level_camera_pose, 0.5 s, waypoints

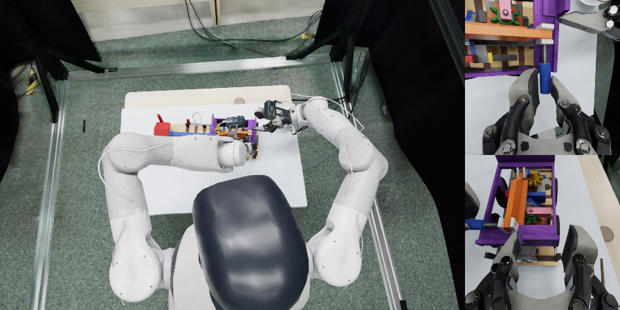R 98 1091 529, -91 42 4, 5 0 100, 55. L 69 1090 427, 33 82 46, 93 -36 -2, 14. Camera 1235, 0 94 34, 100 0 0
R524773382409542504505500600055 L517773357533582546593464498014

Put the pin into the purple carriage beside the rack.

R524773382409542505506501600014 L517773357533582546593464498000
